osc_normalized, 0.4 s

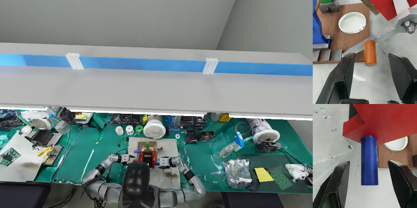R 218 -94 88, 3 72 -69, 98 11 15, 44. L 231 108 58, 12 -84 -53, -99 -7 -11, 41. Camera -48 -66 1090, 64 3 -76, 7 -100 2

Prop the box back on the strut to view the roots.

[0.002, 0.025, -0.021, 0.000, 0.000, 0.000, -0.06, 0.005, -0.029, -0.019, 0.000, 0.000, 0.000, -0.04]
